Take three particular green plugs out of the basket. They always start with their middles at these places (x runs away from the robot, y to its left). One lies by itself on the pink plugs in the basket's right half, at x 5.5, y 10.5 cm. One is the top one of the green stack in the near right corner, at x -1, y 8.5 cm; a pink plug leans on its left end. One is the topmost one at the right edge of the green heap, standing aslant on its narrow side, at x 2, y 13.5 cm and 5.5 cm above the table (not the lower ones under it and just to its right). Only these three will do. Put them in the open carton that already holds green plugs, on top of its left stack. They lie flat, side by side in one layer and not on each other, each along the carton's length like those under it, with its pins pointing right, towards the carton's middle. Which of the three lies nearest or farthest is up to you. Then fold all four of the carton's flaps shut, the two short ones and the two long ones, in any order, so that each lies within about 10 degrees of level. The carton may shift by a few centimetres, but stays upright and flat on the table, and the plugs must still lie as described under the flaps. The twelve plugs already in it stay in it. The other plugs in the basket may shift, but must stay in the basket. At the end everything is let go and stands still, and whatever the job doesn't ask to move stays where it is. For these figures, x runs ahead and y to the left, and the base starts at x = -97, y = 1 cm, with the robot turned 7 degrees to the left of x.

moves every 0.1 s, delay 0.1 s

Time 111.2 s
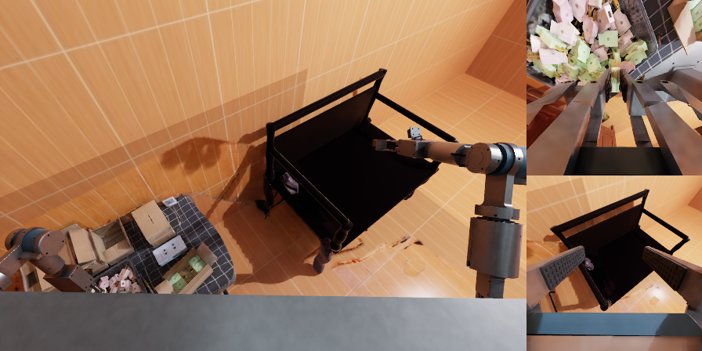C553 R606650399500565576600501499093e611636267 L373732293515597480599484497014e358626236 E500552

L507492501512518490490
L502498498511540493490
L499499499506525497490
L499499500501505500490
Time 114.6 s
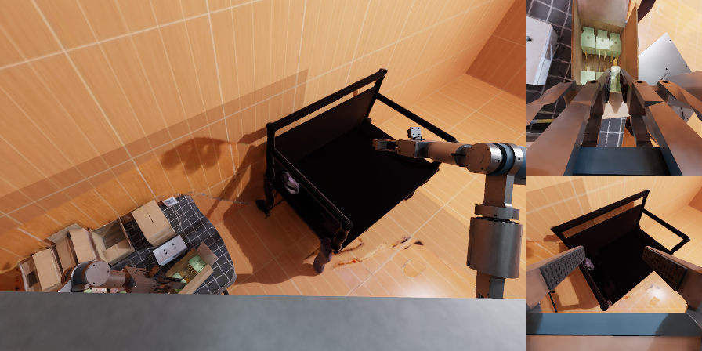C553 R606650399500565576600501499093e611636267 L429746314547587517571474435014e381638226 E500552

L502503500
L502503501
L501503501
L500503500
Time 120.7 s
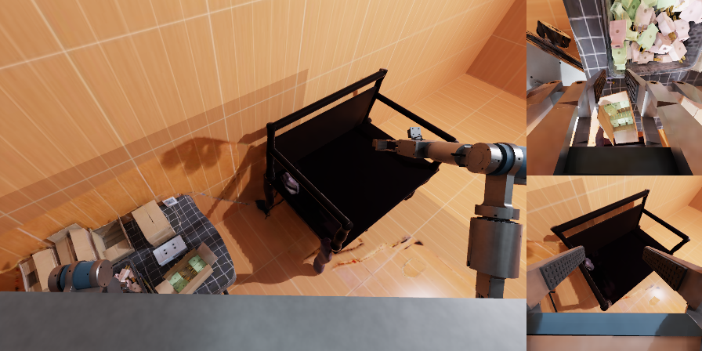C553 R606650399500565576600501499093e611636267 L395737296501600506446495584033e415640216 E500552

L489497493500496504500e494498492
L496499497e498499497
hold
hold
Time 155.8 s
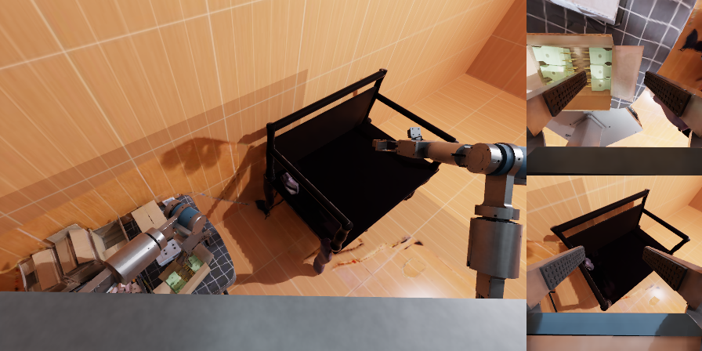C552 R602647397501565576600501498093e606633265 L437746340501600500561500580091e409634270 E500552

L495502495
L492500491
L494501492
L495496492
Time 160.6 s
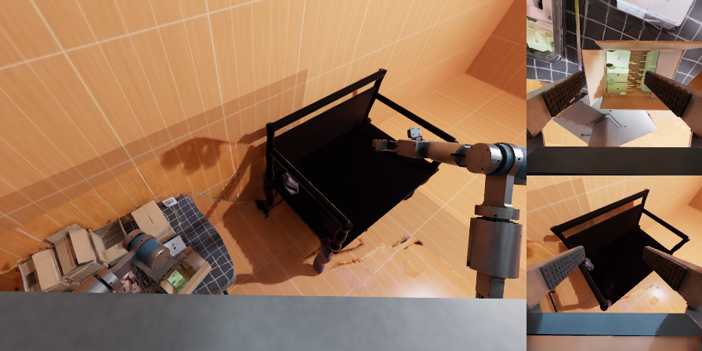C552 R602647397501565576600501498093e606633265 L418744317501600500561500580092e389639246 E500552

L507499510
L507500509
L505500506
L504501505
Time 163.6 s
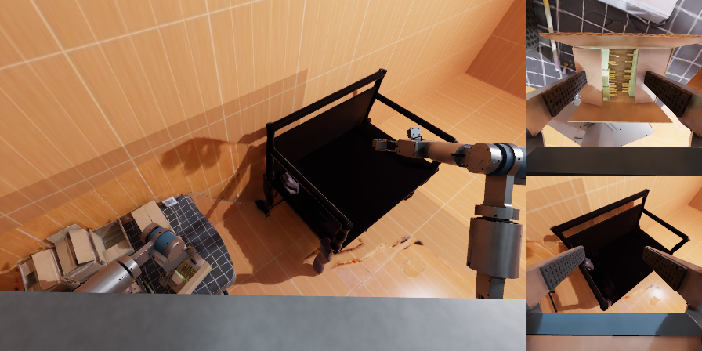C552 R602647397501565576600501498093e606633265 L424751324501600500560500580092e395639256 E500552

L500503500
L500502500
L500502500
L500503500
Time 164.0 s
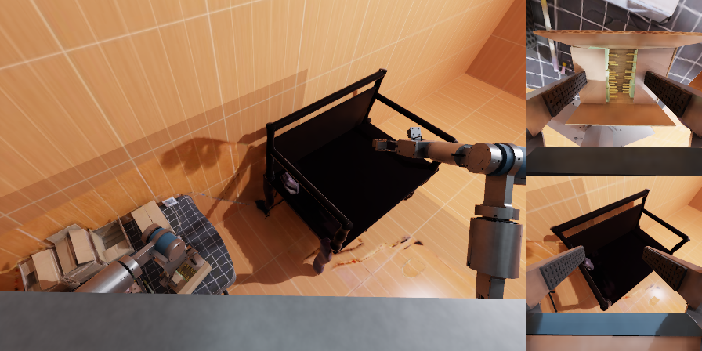C552 R602647397501565576600501498093e606633265 L424752324501600500561500580092e395639256 E500552

L500500500
L500500500
hold
hold
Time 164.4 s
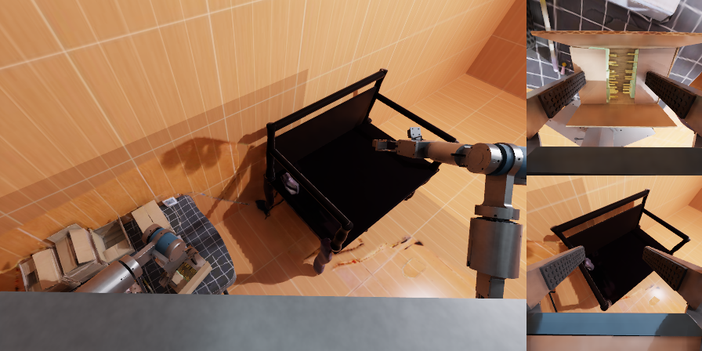C552 R602647397501565576600501498093e606633265 L424752324501600500561500579094e395639256 E500552

L500487500
L500475500
L500461500
L499451499
L499471499
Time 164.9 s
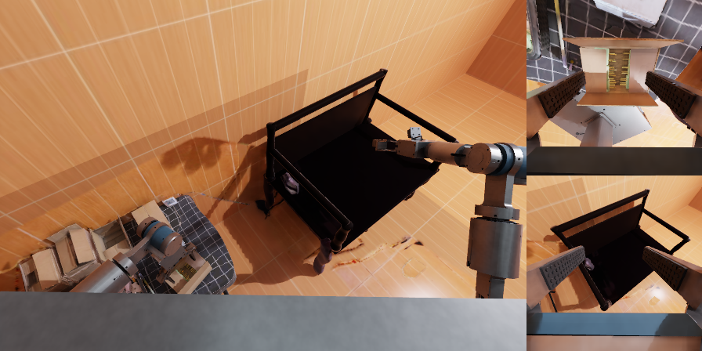C552 R602647397501565576600501498093e606633265 L425739325501600500560499580094e394639254 E500552

L499494499
hold
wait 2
L486502512500501500500e494497510
L459503535500502501500e483490528
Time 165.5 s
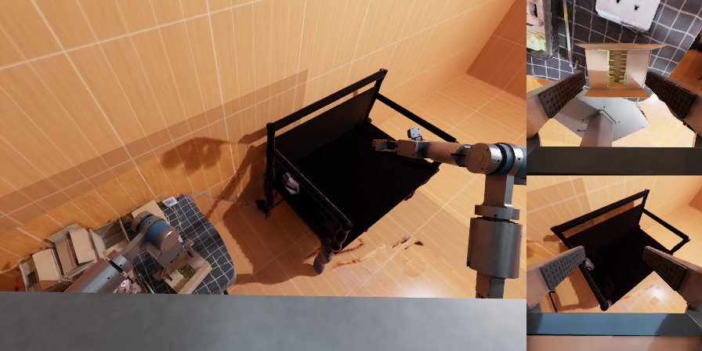C552 R602647397501565576600501498093e606633265 L424735325501600500561500579094e393638255 E500552

L453501542e481488532
L476498523e490493516
L495498506
hold
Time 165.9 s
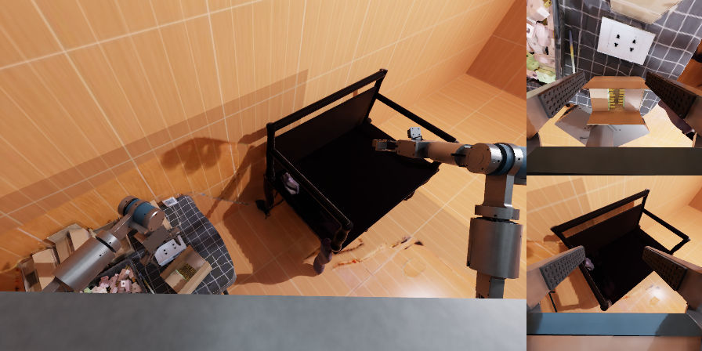C552 R602647397501565576600501498093e606633265 L410735337499600500562500579094e388635264 E500552

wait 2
L501506500
L502512500
L503513500
L503513500
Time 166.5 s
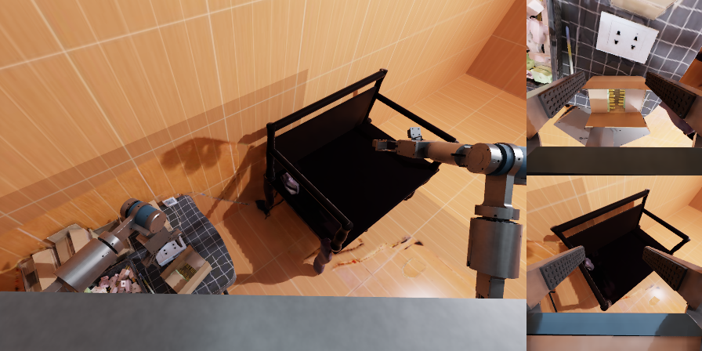C552 R602647397501565576600501498093e606633265 L411739336500600500562501579094e388635264 E500552

L503513500
L506508496
L510503493
L511502492
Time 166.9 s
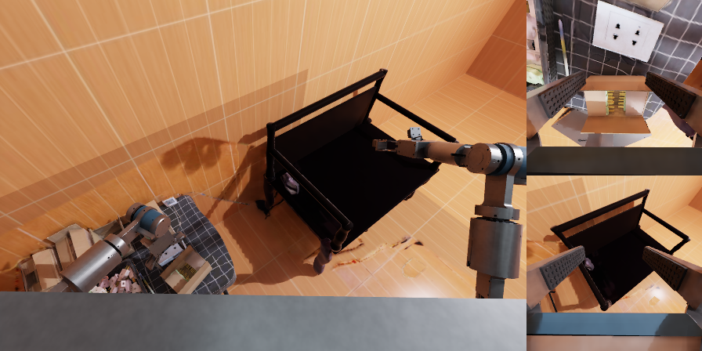C552 R602647397501565576600501498093e606633265 L413743336500600500562500579094e390636264 E500552

L511501492
L508501494
L507503494
L508505493
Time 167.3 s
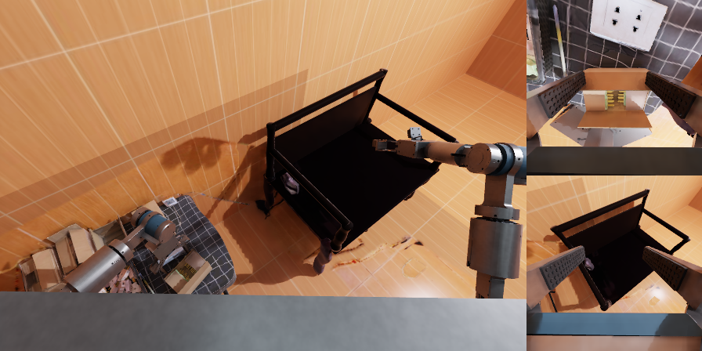C552 R602647397501565576600501498093e606633265 L417744333500600500562500579094e392637261 E500552

L509506493
L508509494
L507511495
L506511495
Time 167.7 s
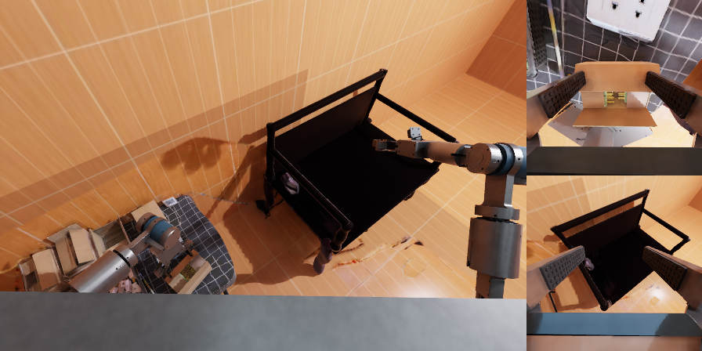C552 R602647397501565576600501498093e606633265 L420747330500600500562500579094e394637260 E500552

L506511496
L506510496
L503505498
hold
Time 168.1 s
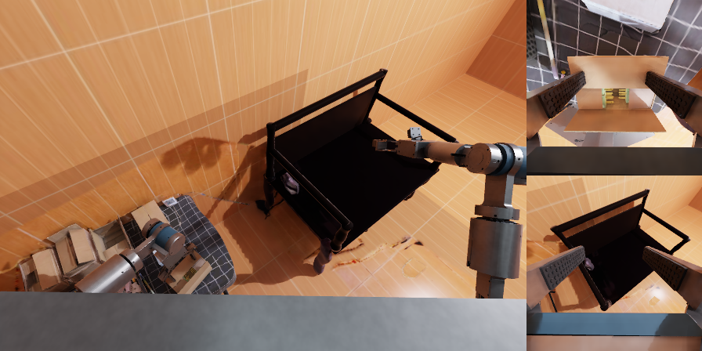C552 R602647397501565576600501498093e606633265 L423751328500600500562500579094e395638259 E500552

L508484494
L516469488
L518464485
L518464485
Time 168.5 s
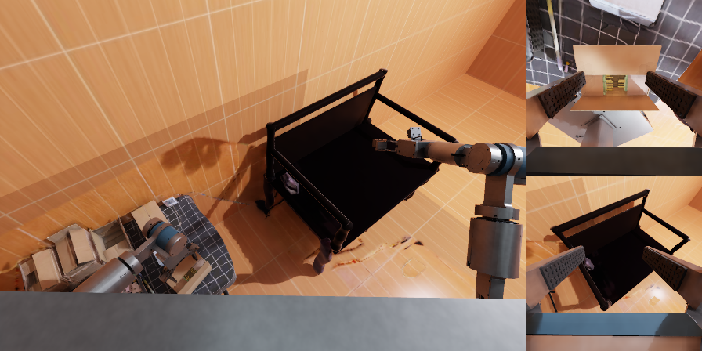C552 R602647397501565576600501498093e606633265 L427743325500600500562500579094e396639256 E500552

L515480487
L512496490
L511501491
L511501491
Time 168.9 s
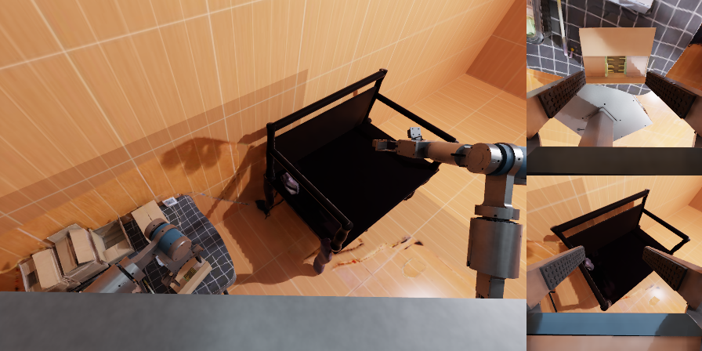C552 R602647397501565576600501498093e606633265 L433736320500600500562500579094e398640251 E500552

L510500492
L509500493
L510500492
L511501491
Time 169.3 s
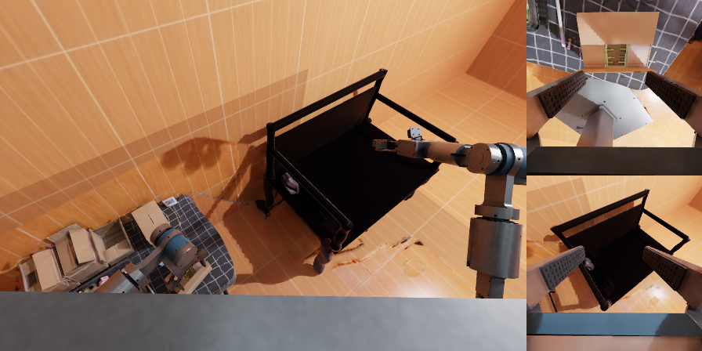C552 R602647397501565576600501498093e606633265 L437737317500600500562500579094e400640249 E500552

L511501491
L510500492
L505506497
L500512500
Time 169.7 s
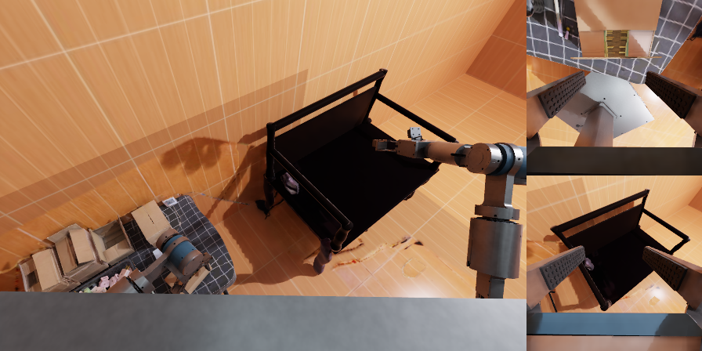C552 R602647397501565576600501498093e606633265 L441737313500600500562500578094e402641247 E500552

L499513501
L499514500
L499509501
L495503505
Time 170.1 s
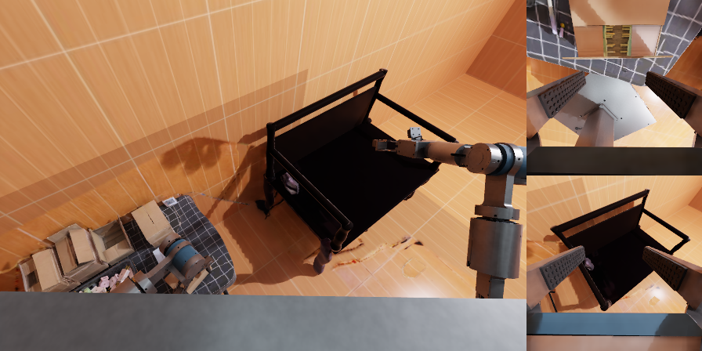C552 R602647397501565576600501498093e606633265 L441743313499600500562501578094e402641247 E500552

L491501508
L489501509e489498506
L488501509e489498506
L492500506
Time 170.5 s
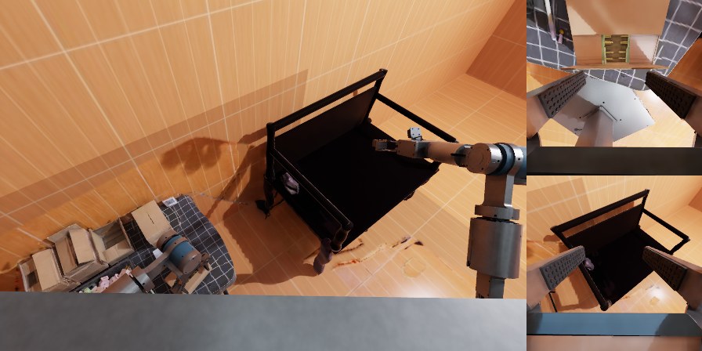C552 R602647397501565576600501498093e606633265 L438743316500600500562500579094e401640250 E500552

L494503505
L491506506
L490506507
L492508506
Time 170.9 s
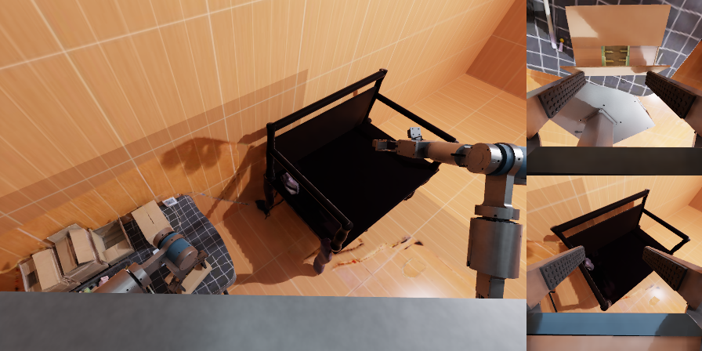C552 R602647397501565576600501498093e606633265 L435745319500600500562500578094e399640252 E500552

L494510505
L494511505
L494511506
L494510505
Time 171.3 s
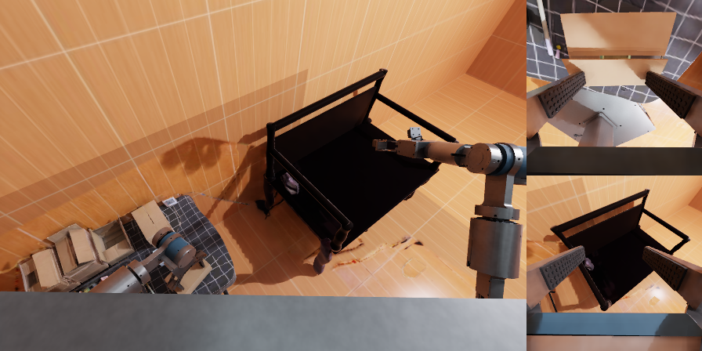C552 R602647397501565576600501498093e606633265 L432750321500600500562500578094e398639254 E500552

L497504502
hold
L500485500
L500470501
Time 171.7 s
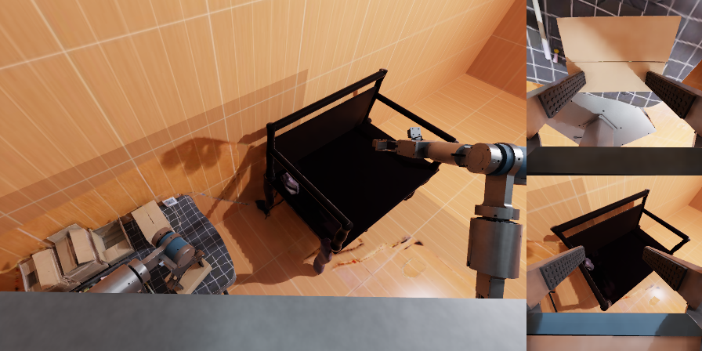C552 R602647397501565576600501498093e606633265 L431750322500600500562500578094e398639255 E500552

L500457500
L500449499
L499450499
L499454499
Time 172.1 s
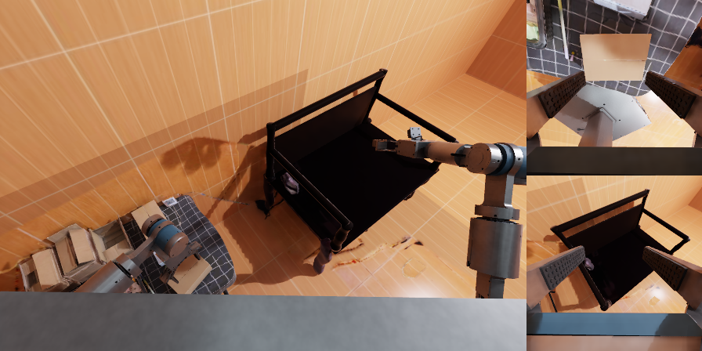C552 R602647397501565576600501498093e606633265 L431732322500600500562500579094e396639253 E500552

L500474500
L500494500
hold
hold
